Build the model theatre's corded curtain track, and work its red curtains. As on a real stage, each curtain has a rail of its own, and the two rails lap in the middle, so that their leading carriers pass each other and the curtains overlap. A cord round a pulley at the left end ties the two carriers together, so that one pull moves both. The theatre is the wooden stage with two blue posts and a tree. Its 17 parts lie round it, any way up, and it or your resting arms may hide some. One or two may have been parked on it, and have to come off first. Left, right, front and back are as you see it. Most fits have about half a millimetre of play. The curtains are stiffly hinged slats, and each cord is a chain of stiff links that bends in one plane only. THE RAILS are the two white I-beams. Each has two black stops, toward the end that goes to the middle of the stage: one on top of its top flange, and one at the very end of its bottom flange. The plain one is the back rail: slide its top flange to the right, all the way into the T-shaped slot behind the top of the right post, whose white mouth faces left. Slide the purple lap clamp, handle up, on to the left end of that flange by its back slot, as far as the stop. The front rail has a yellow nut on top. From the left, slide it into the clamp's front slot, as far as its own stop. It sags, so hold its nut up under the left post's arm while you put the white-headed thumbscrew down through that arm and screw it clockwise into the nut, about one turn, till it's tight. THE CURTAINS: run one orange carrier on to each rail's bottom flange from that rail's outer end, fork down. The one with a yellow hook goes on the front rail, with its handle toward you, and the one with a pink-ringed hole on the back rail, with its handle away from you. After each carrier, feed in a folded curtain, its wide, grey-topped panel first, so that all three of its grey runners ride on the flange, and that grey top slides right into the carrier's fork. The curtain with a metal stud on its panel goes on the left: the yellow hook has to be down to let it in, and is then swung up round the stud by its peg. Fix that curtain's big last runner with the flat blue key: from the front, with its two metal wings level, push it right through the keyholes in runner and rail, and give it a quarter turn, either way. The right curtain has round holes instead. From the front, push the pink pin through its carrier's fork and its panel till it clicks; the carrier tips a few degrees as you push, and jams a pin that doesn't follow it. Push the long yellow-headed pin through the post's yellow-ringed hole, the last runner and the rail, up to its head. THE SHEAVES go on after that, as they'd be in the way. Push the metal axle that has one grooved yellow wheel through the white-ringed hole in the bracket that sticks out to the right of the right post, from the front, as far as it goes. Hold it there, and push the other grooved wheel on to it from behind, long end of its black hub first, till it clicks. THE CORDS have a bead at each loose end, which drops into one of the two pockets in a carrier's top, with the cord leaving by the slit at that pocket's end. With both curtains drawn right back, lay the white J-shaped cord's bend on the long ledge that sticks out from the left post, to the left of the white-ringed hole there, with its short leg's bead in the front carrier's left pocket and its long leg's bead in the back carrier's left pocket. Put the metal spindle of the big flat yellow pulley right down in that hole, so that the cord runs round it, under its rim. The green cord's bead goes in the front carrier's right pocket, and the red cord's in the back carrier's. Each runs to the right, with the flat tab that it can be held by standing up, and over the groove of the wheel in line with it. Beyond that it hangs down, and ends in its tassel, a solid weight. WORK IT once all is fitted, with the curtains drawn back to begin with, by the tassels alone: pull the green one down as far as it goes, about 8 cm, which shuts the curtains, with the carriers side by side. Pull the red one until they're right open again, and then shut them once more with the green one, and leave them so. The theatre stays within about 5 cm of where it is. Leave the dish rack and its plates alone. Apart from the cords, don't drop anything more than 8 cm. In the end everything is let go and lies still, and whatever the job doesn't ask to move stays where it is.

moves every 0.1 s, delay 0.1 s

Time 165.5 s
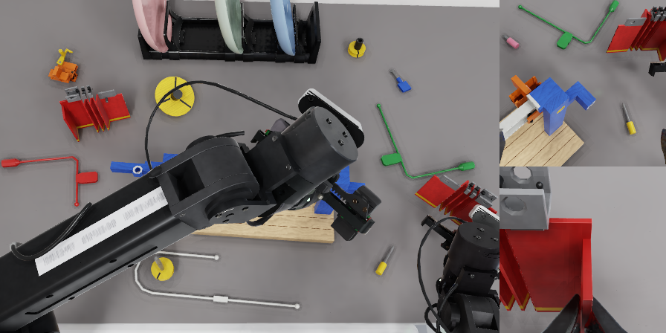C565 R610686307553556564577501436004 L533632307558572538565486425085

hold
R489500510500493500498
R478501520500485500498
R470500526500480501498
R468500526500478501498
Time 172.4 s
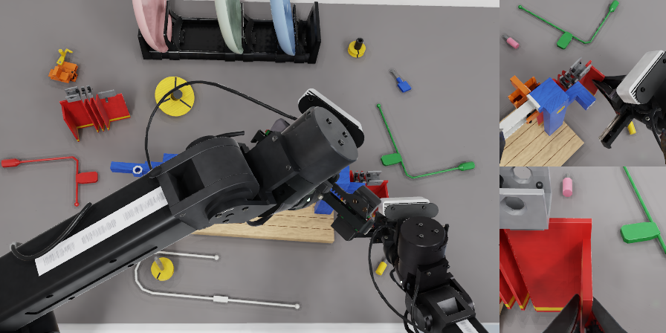C565 R570690323496555583600500505004 L533632307558572538565486425085

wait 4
R498500500
R496500500500501500498
R495500499500502500498
R496500499500503501498
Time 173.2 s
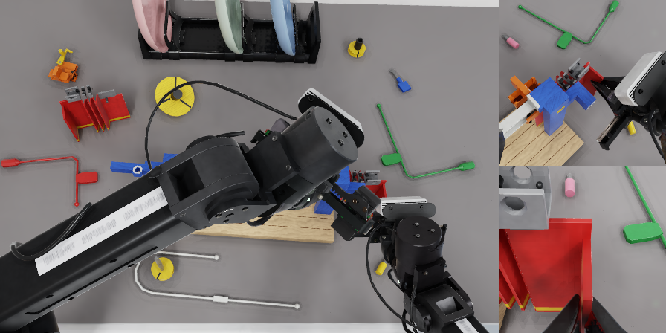C565 R569690323496555583600500504004 L533632307558572538565486425085

R497500499500504501498
R497500499500504500498
R498500499500505500498
R498500499500506500498
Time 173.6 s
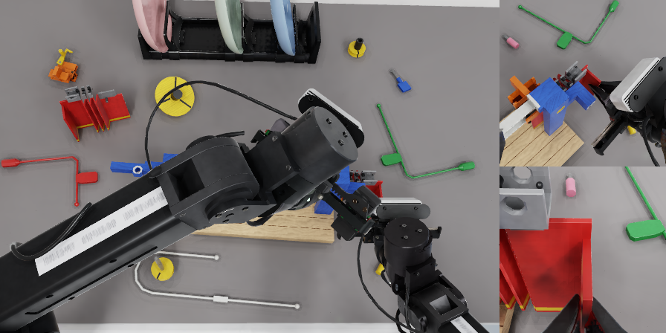C565 R567690322500555583600500501004 L533632307558572538565486425085

R499500499500504500498
hold
hold
hold
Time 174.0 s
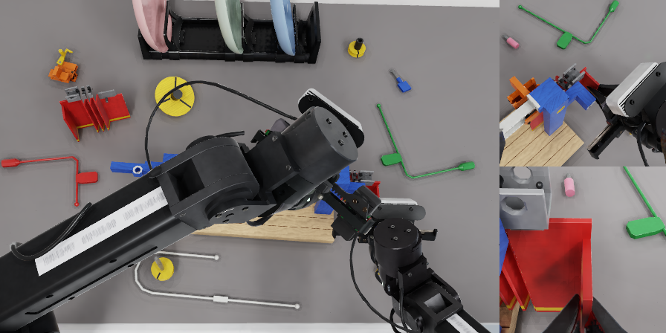C565 R566690322502555583600500497004 L533632307558572538565486425085

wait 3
R499500500500501501498
R497500500500502501498
R496500500
R495501500
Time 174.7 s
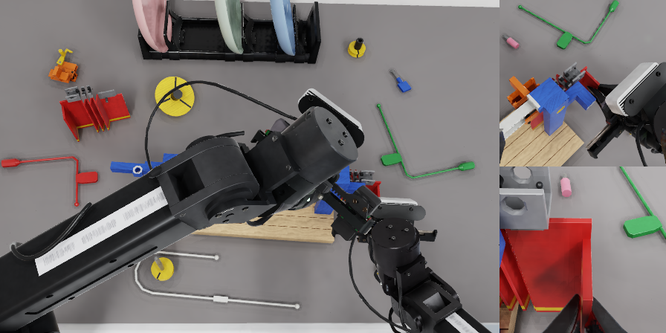C565 R566690322504555583600501495004 L533632307558572538565486425085

R495501501
R495500501
R494498501
R494499501
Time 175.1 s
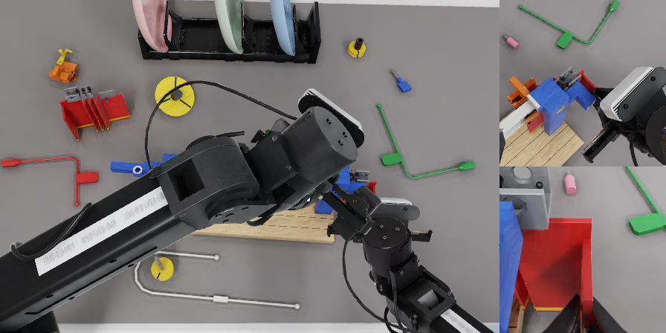C565 R564691322504556583600500495004 L533632307558572538565486425085

R497499501
hold
hold
hold
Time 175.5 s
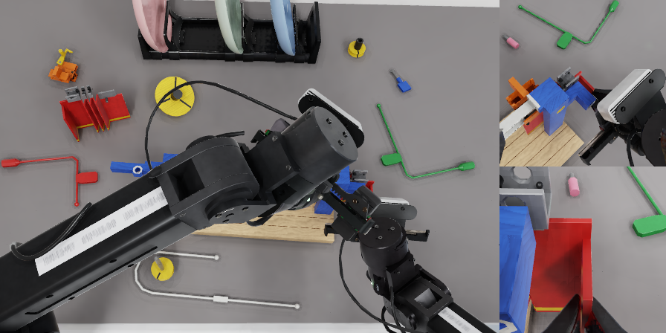C565 R564690322504555583600500495004 L533632307558572538565486425085

hold
R497500500
R494500500
R493500501
R494500501
R494500501
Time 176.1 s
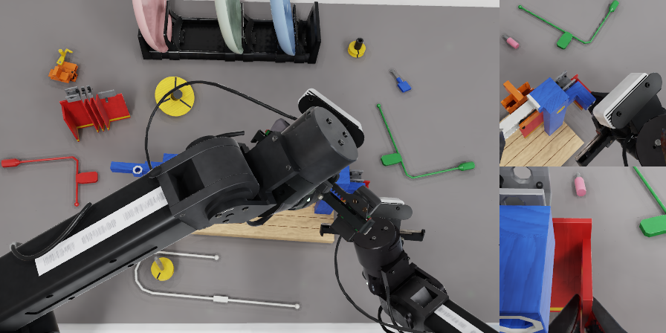C565 R561690322504556583600501495004 L533632307558572538565486425085

R494500500
R497500500
hold
hold
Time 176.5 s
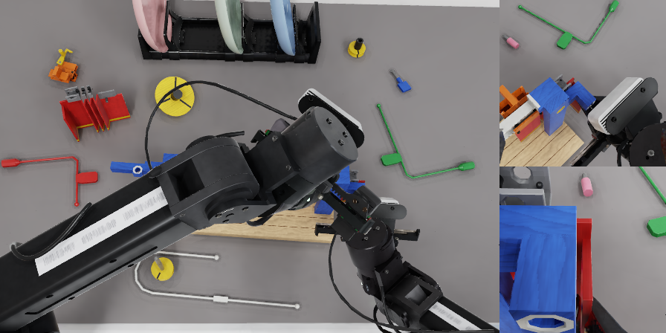C565 R560690322504555583600501495004 L533632307558572538565486425085

hold
R498500500
R496500500
R494501501
R494501501
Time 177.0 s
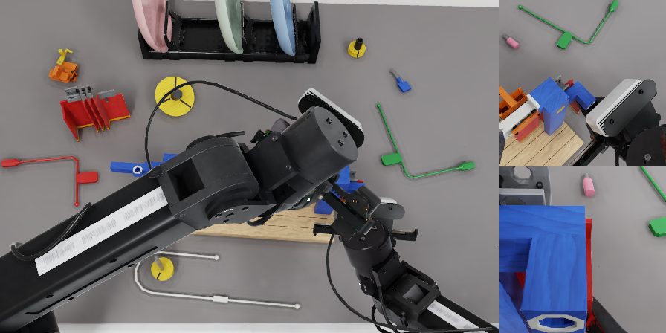C565 R559690322504555583600501495004 L533632307558572538565486425085

R497500500
hold
hold
hold
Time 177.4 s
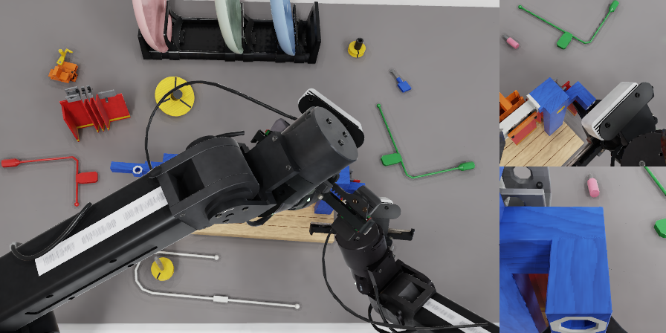C565 R557690323504555583600501495004 L533632307558572538565486425085

hold
R497501500
R494500500
R495500500
R496501500
R495500501
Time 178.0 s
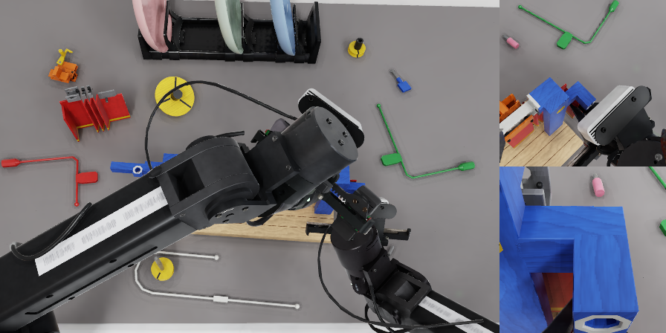C565 R556690323504555583600501495004 L533632307558572538565486425085

R495500500
R496500500
R497500500
hold
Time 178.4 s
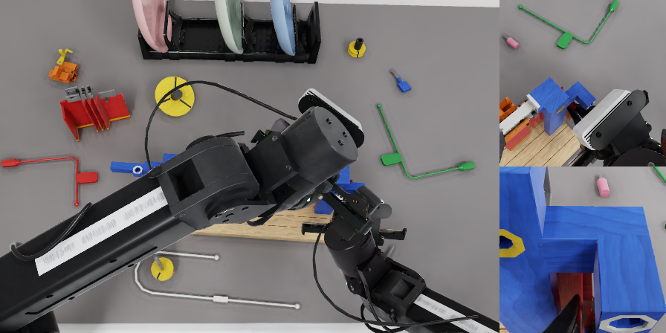C565 R554690323504555583600501495004 L533632307558572538565486425085

hold
hold
hold
R500500500500500500514
R500500500500500500506
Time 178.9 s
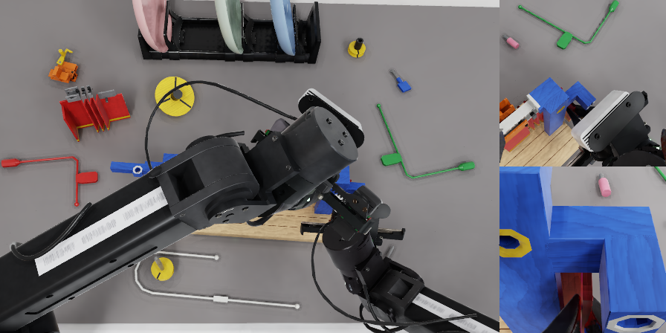C565 R554690323504555583600501495005 L533632307558572538565486425085

hold
hold
hold
hold
